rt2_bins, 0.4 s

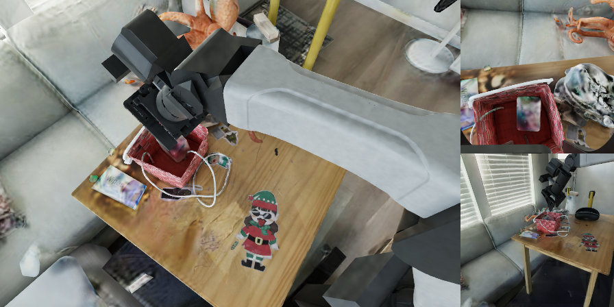R 515 129 135, 60 2 -80, 15 -99 9, 62. Camera 255 230 545, 34 -30 -89, -65 -76 1

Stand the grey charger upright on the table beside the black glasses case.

0 127 128 127 128 127 128 41
